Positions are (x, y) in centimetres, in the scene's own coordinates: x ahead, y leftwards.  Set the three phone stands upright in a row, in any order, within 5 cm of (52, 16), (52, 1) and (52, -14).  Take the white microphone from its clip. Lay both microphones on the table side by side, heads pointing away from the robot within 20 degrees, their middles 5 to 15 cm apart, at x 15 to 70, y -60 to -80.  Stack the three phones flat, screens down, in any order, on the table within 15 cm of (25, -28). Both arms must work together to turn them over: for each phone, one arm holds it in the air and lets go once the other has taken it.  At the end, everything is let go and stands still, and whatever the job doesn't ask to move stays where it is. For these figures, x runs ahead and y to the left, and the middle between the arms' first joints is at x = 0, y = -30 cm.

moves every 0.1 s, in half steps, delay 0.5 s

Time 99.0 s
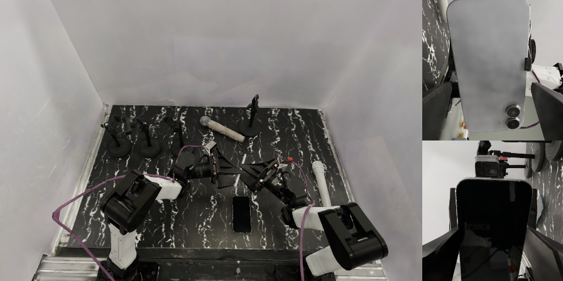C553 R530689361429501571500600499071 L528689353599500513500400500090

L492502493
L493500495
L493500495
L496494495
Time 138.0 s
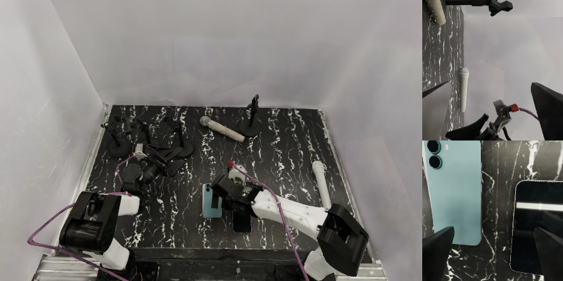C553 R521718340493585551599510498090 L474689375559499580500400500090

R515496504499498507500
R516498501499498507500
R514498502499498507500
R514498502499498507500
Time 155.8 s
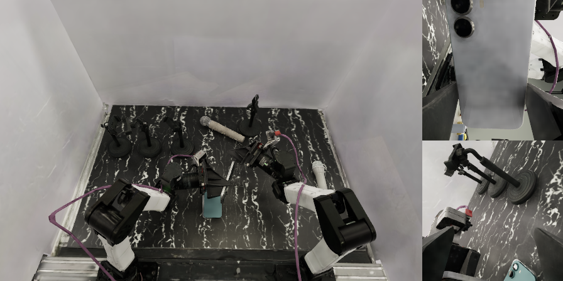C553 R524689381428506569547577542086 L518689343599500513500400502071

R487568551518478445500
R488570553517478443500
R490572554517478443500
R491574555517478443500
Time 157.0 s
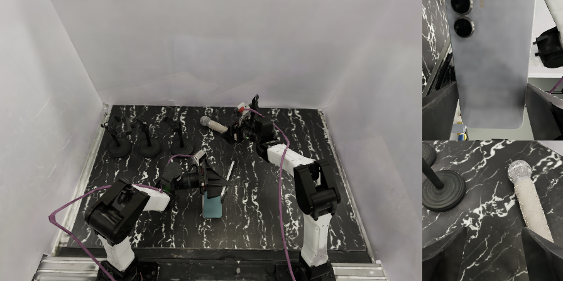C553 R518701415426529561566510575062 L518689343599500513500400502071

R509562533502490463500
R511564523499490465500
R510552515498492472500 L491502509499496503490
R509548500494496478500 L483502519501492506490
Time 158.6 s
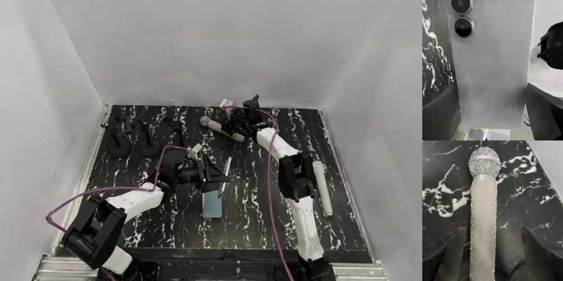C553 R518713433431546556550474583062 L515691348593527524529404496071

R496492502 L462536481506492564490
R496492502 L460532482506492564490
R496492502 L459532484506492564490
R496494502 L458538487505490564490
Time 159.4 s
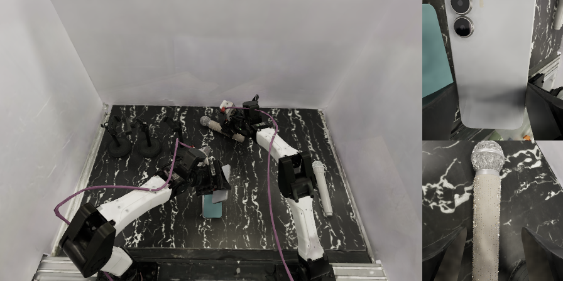C553 R518714432432548555550475583062 L513699345564570533575434495071

R499494503 L447532488502490555490
R498496501 L448530490500490547490
R498496501 L448528490501490544490
L453528490500490542490
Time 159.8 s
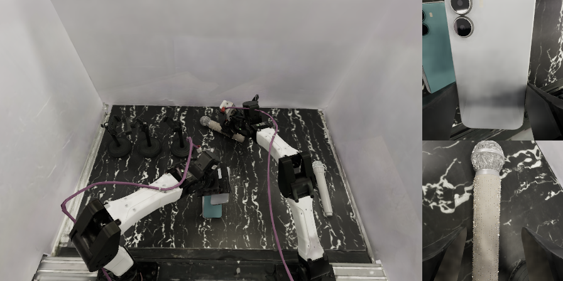C553 R518714432432548555550475583062 L513703344543582537589455495071

L458526487500492540490
L460520491500492531490
L460514491498492523490
L461508492498494519490
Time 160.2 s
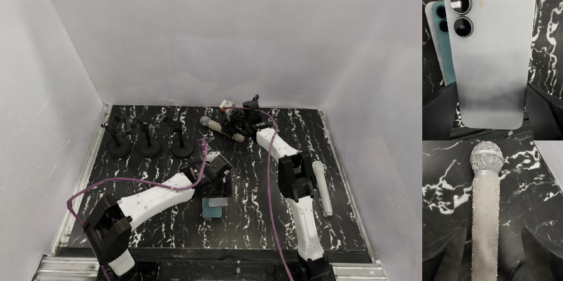C553 R518714433432548556550475583062 L510706344525588540597475496071

L465506492497494517490
L467506492498494514490
L467506492498494514490
L471506492497496512490
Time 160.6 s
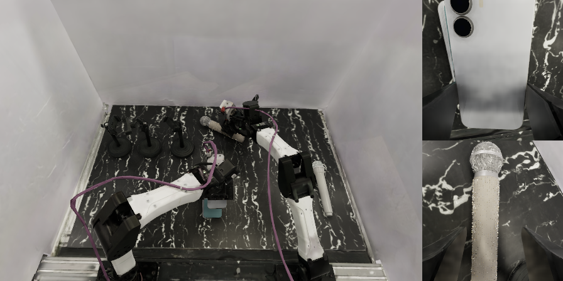C553 R518714433432548556550475583062 L509709343514590542599486497071

L476506492496498511490
L486504494496498506490
L492502497
hold
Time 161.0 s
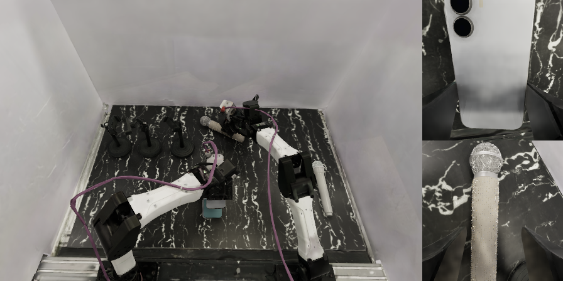C553 R518714433432547556550474583062 L508709343511590542599489499071

hold
hold
hold
hold
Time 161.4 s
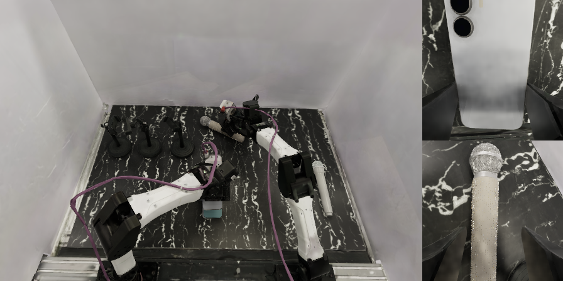C553 R518714433432547556550474583062 L505710342506591541600494500071

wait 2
L504498500
L504498500
hold
L503526501502500504490
L500548500502500508490
L498566501503500510490
L494574496502500513490
L489560492501500511490
L493548495502500508490
L494540496
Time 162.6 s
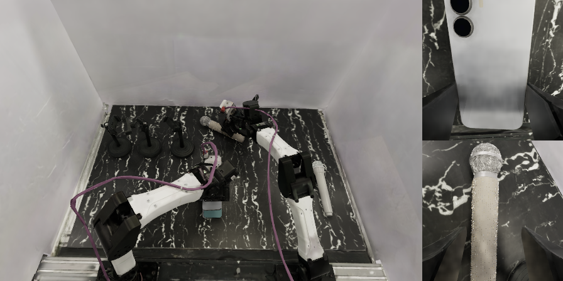C553 R518714433432547556550474583062 L505710342505591541600494500071

L493540495
L489544492501500506490
L488542490501500506490
L489540492
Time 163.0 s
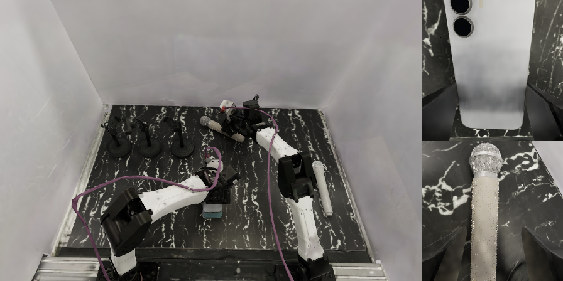C553 R518714433432547556550474583062 L505718343502591541600498501071

L489538492
L489536492
L489530492
L488526490
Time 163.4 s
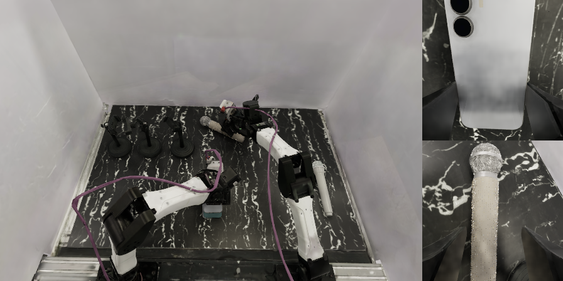C553 R518714433432547556550474583062 L506722343502591542600497501071

L487522491
L486520489499500507490
L485522487499500507490
L485522487499500507490
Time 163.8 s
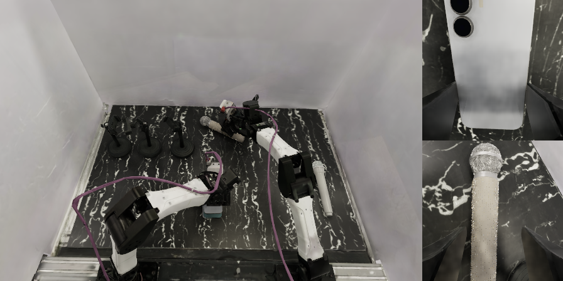C553 R518714433432547556550474583062 L506724343502591542600497501071

L486520489498500505490
L490512494
L497502499
L498500501
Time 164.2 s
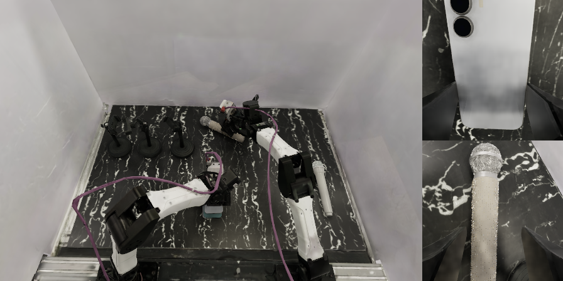C553 R518714433432547556550474583062 L506725344502590543600497501071

hold
hold
hold
hold
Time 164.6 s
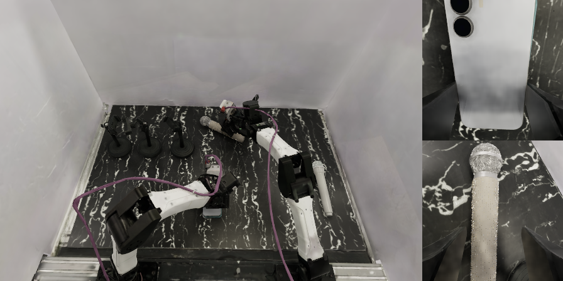C553 R518714433432547556550474583062 L505727342500591542600499501071

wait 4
L497502499499500503520
L497500499499500503520
L497500499498500501519
hold
hold
L500502496
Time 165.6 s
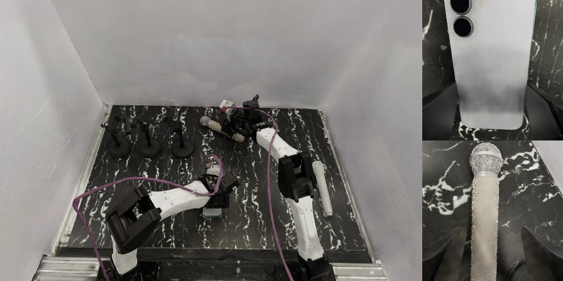C553 R518714433432547556550474583062 L505727342500591542600499501071

L500502496
L504486498500502496500
L506470499503502492500
L508440503510502484500
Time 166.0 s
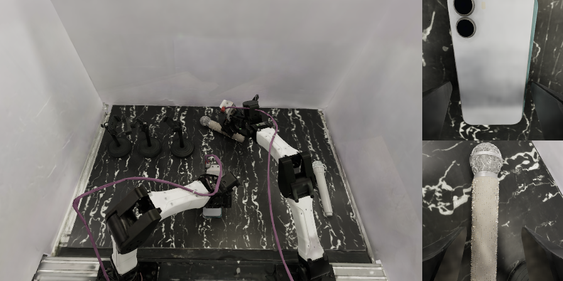C553 R518714433432547556550474583062 L504727342500590543600500501090

L510412506515500477500
L511410508515500477500
L494408519515494480500
L476420527514490487500
L462418536514484489500
L467424536514486489500
R498506501 L459424544515482490500
R495512503 L450426553515478495500
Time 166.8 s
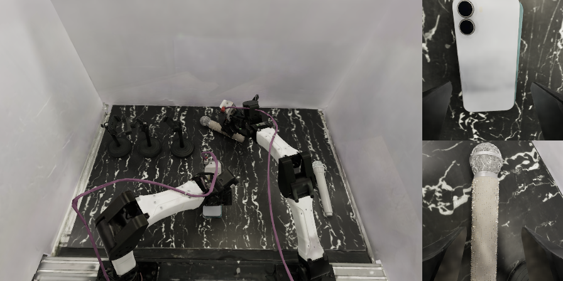C553 R518714433432547556550474583062 L505718343506588548600492501090

R493518503 L437428562516474497500
R494520505 L447432555516478497500
R488536512500498500500 L447430555518478496500
R484550517 L451428555519478498500
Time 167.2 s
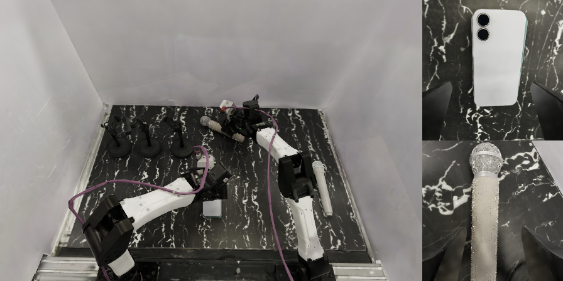C553 R518714433432547556550474583062 L500711346506586551599489506090

R478558519 L450428558521478497500
R477558513 L451430555521478497500
R478542510 L463440543518484496500
R481528511 L469442537518486496500
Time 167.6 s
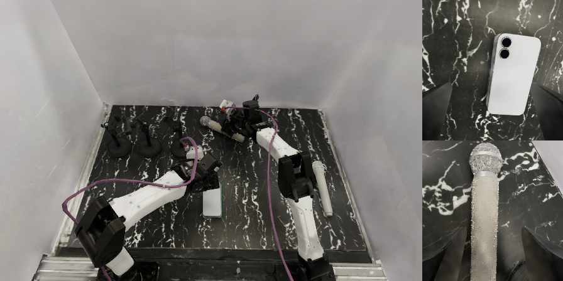C553 R518714433432547556550474583062 L492706352500585553598490517090

R485516514506500504500 L475444535517488494500
R486516516506500504500 L478446533517490494500
R489520514 L480446532517490494500
R487522511 L484446530517492494500
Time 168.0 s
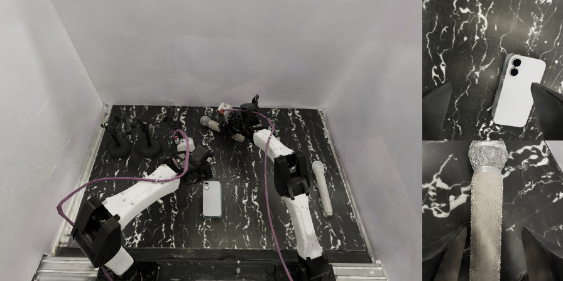C553 R516722435432549554549476584062 L485701359494582556596490526090

R486522509 L485446529517492494500
R486520509 L484446530517492494500
R486518509 L484446530518492496500
R490516507 L485450525515494495500
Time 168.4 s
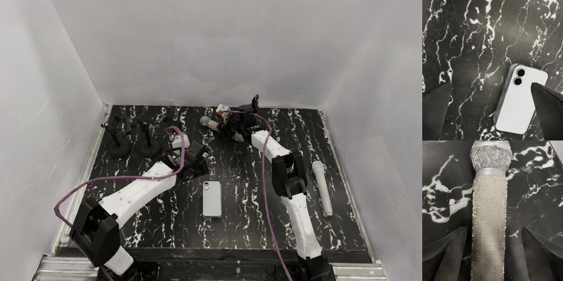C553 R515724436431548554549475584062 L481700362491581558595489530090

R492512506 L491452522515496495500
R492510506 L495454518513496496500
R492508506 L497456517513498496500
R493508503 L497456517513498496500
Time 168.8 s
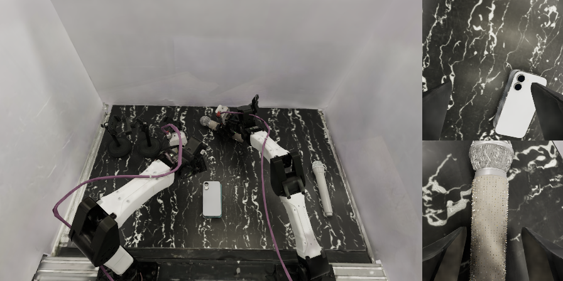C553 R514726437431548554548475584062 L479698364489580559594489533090

R496508502 L496458515513498496500
L496462515513498496500
L496470511510498497500
R504504500 L499486507
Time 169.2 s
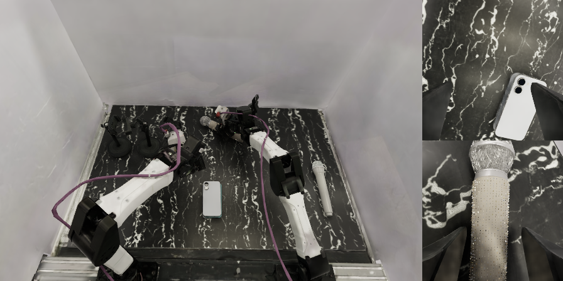C553 R513727437431548554549475584062 L478698365488580559593488534090

R504504500 L503498505
R504504500 L502506504
R504504498 L503508501
R504504498 L503506501
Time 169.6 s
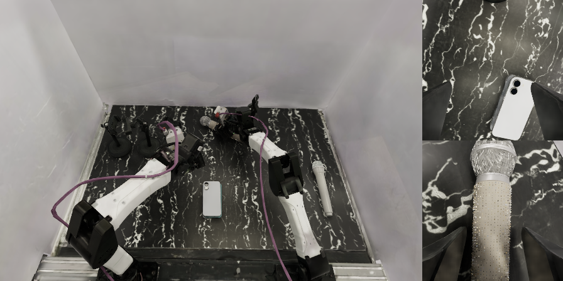C553 R512728438430546555549475584062 L478693366489577562593485535090

R504504498 L503508501
R502504499 L503508501
R502504499 L503508501
R501504497 L502508499
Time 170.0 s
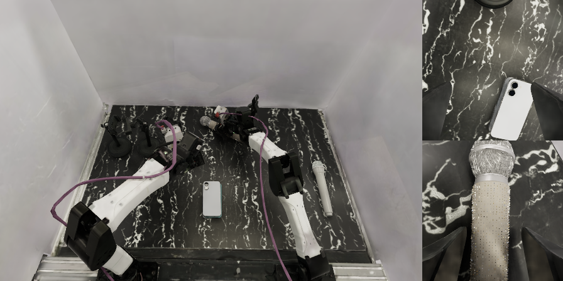C553 R512727438430546555549474583062 L478691366489576564593484535090

R501504497 L502508499
R501504497 L502508499
R501504497497500499460 L500508500
R501504497497500499460 L499506498
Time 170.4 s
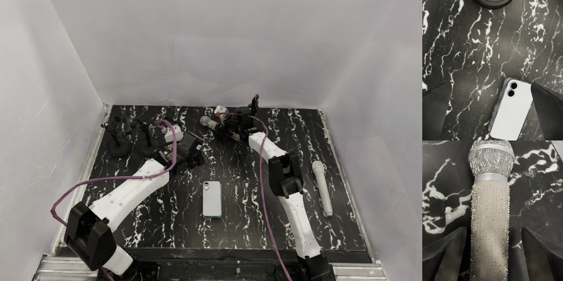C553 R512728438431546555549474583062 L478691367489576564593484534090

R501504497497500499460
R501504497497500499462
R501504497497500499462
R501504497499500498462
R506492495
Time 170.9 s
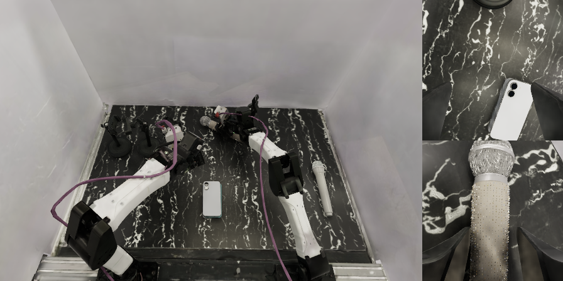C553 R512728438431546555549474583045 L478692367489576564593484534090

R511478490
R528448475
R540416458497502499490
R553406441496508500490
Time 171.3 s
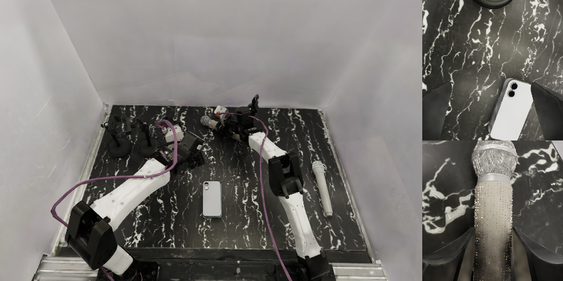C553 R512728438431546555549474583038 L478692367489576564593484534090

R563396443498514501490
R570390452504520503490
R574396460507526505490
R575408457509532505490
R574422455509534505490
R552426479514526506490
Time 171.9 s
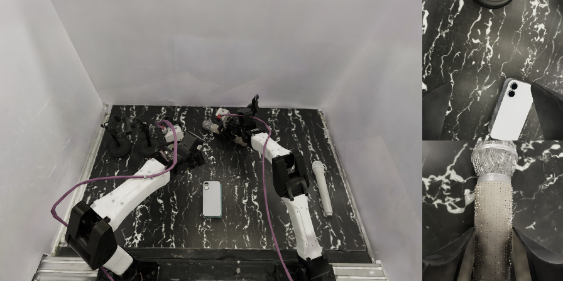C553 R516726429432553552549480585039 L478692367489576564593484534090

R554424487518528509490
R561426488520530508490
R577430471516534510490
R561424488520526508490
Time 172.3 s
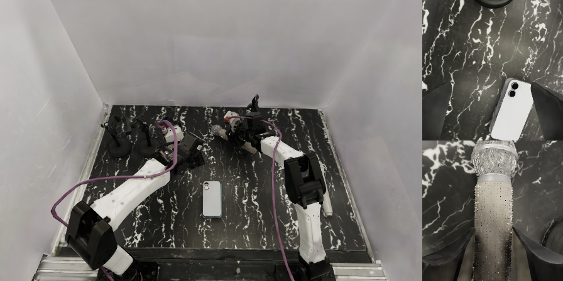C553 R526722417440559554557485580039 L478692367489576564593485534090

R562420494523526511490
R564422494526528512490
R577436476521530512490
R561436488520526510490
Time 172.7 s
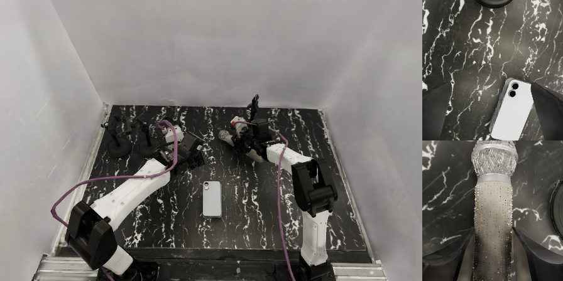C553 R534723409447562559566487574039 L478692367489576564593485534090

R564430498525526510490
R568430498528526513490
R582438482527528514490
R568438494526522512490
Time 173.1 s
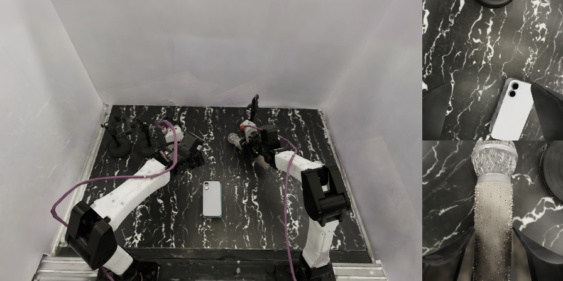C553 R543721402454562564575488565038 L478692367489576564593485535090

R565434497528524511490
R564434494528524511490
R576442478525528510490
R564442489524522508490
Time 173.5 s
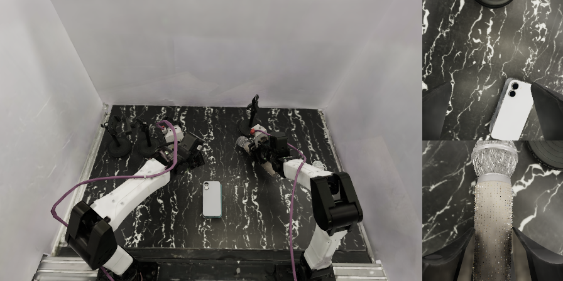C553 R552721396460560569582490556038 L478692367489576564593485535090

R566440490524524508490
R566444486524524508490
R578450469522528509490
R564450480521524507490
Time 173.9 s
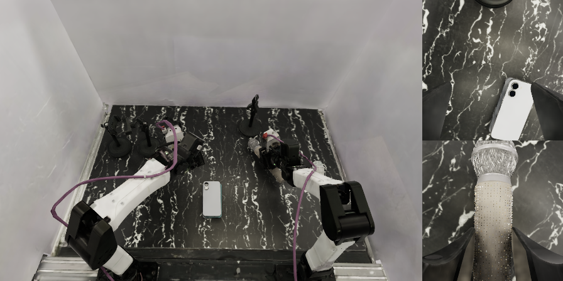C553 R562720391466558574588492546038 L478692367489576564593485534090

R562450481521524507490
R563450478521524507490
R576458465517528507490
R562458477516524506490
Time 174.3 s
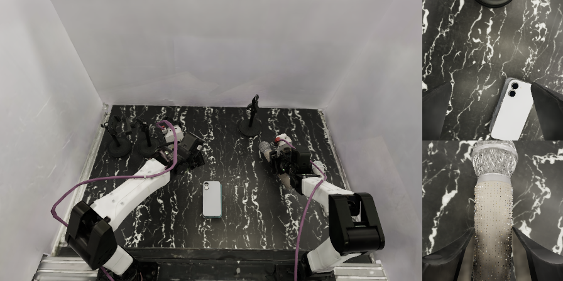C553 R572719385474556579593494536038 L478692367489576564593485534090

R559462476516524506490
R559476465512524505490
R571490450510528506490
R565506460512524505490
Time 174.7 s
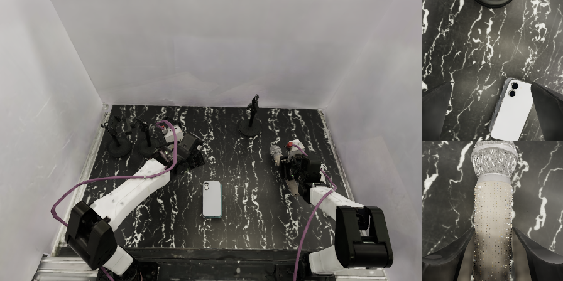C553 R581718379482555582597496524038 L478692367489576564593485534090

R548518475511518504490
R532526489512512503490
R527518500515510499490
R522498509517506498490
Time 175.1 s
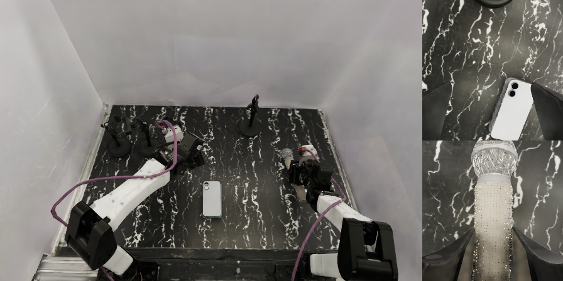C553 R590716373491553584599499512038 L478692367489576564593485534090

R517490516519504498490
R514486520521502497490
R511494517519502498490
R511498513517502498490
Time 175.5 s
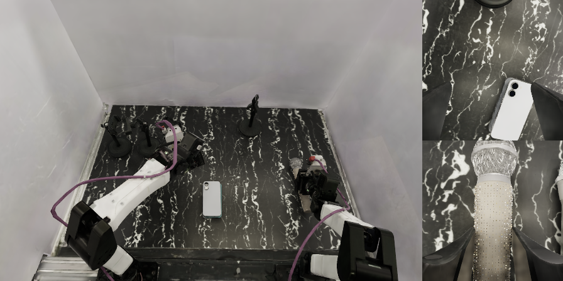C553 R597724366498556583600502502038 L478692367489576564593485534090

R510498511514502497490
R508502507511502499490
R508504503509502500490
R507506501508502498490
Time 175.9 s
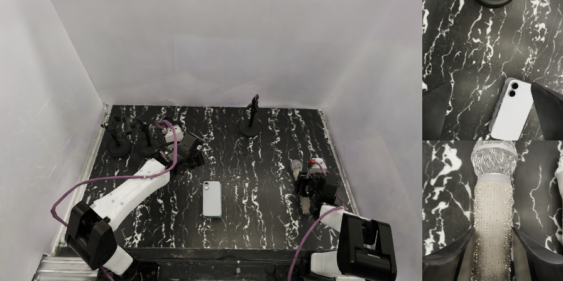C553 R598727366499555584600501500039 L478692367489576564593485534090

R505506497506502499490
R506506495
R505506491
R504506489
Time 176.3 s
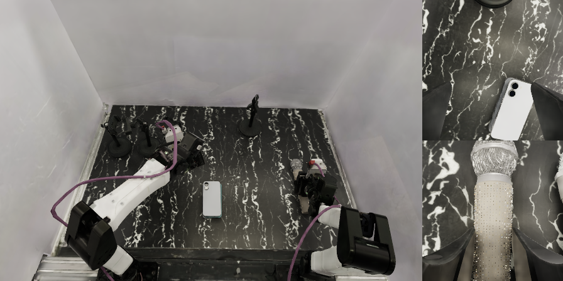C553 R599728368499552586600501500038 L478692367489576564593485534090

R504506489
R504506489
R505506491
R505506491
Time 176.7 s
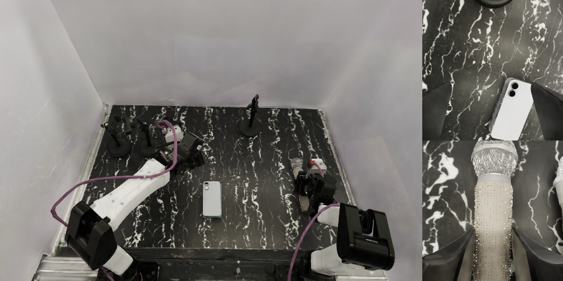C553 R599728369500549587600500500038 L478692367489576564593485534090

R504506494
R502506495
R500506496
R500506496
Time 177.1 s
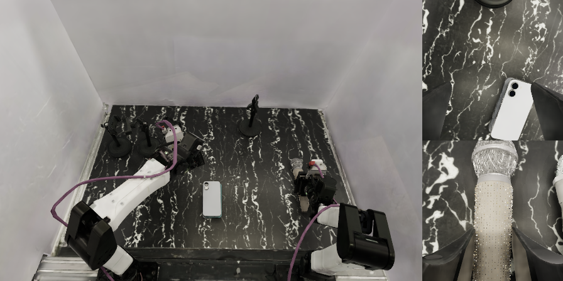C553 R599728369500548588600500500038 L478692367489576564593485534090

R500506496
R500506496
R500506496
R500504496
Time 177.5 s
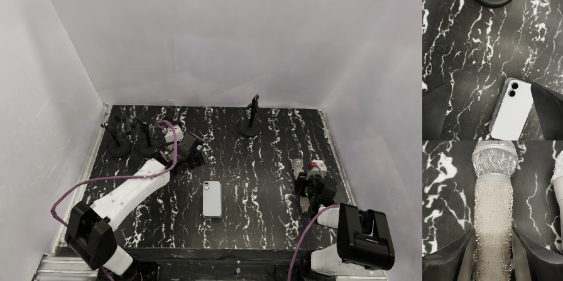C553 R599728368500548588600500500038 L478692367489576564593485534090

R498504496
R498504496
R498504496
R498504496496500502528
R498504496496500502528
R498504496498500501527
R501488511
R502486513506500499500
R502486513506500499500
R501488511506500499500
R503474510506500499500
R503462510
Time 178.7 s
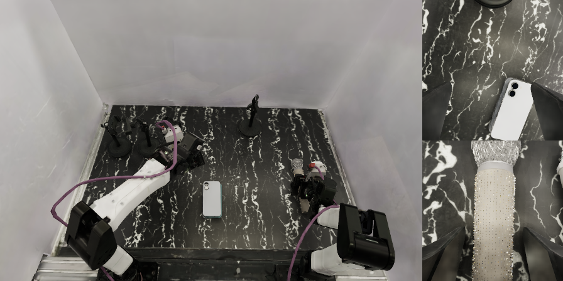C553 R599730366499551586600502500065 L478692367489576564593485534090

R503438510
R502414513506500499500
R503380516508500498500
R504362513508500498500
R501356502502500499525
R499362489498500501525
R498370477492500502518
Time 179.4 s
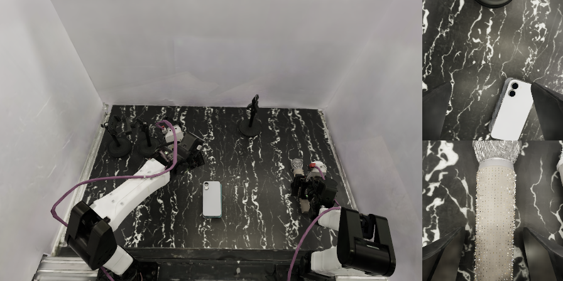C553 R599728365499552585600502500065 L478692367489576564593485534090

R498376468490500503500
R498394468490500503500
R497410470492498502500
R494448478494498501500
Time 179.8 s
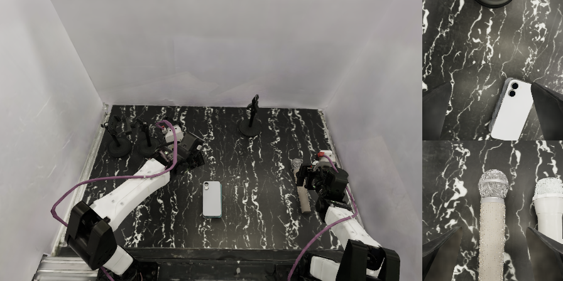C553 R600707369500546589600500500081 L478692367489576564593485534090

R492474484
R494484492
R495478498
R496472502508496498500
